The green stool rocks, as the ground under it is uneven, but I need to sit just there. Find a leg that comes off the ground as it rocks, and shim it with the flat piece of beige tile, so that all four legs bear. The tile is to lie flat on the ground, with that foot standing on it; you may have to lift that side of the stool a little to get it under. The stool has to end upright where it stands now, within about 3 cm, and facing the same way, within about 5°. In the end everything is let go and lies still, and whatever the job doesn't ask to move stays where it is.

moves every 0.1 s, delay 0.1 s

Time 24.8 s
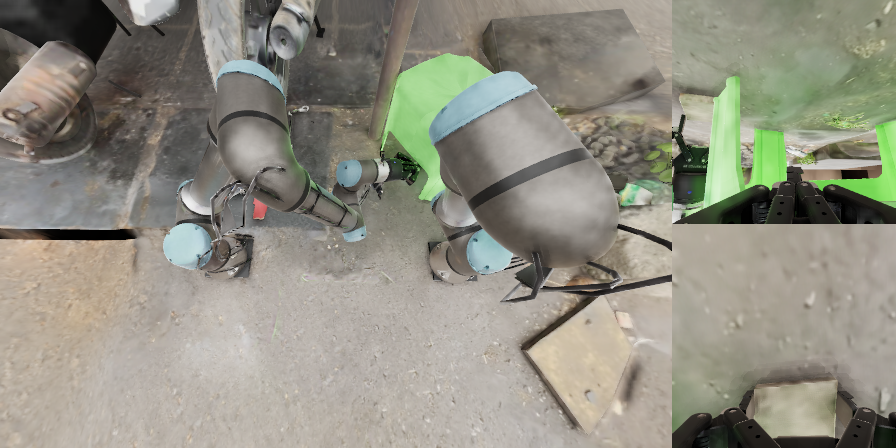C571 R632692331481598505488503401080 L576660360589535531467500595000

R485502503
R486502502
R487501502
R488501502
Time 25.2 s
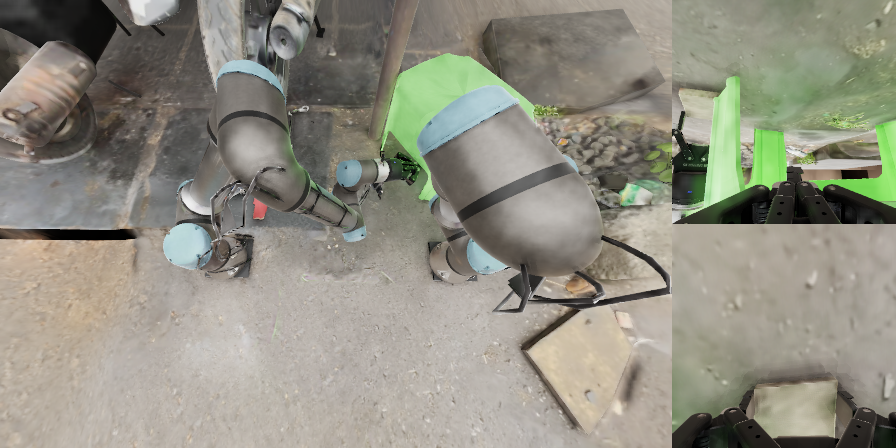C571 R628693332481598505488503401080 L576660360589535531467500595000

R488501502
R488501502
R489501501
R490501501
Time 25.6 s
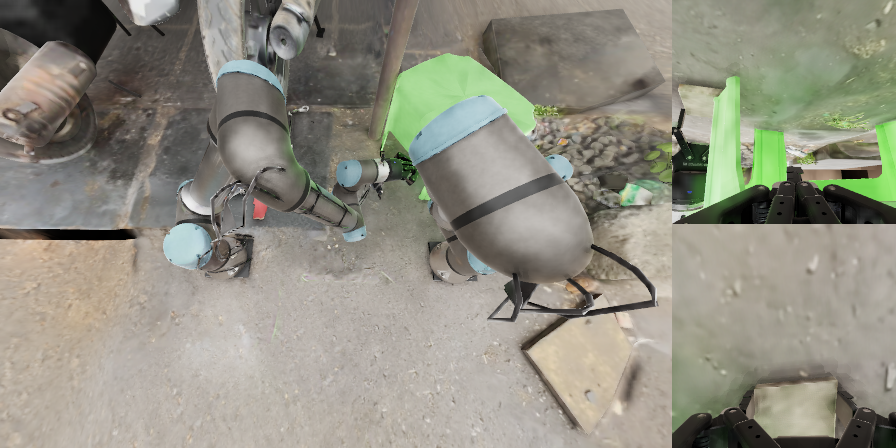C571 R625693332481598505488503401080 L576660360589535531467500595000

R491501501
R491501501
R492501501
R493500501
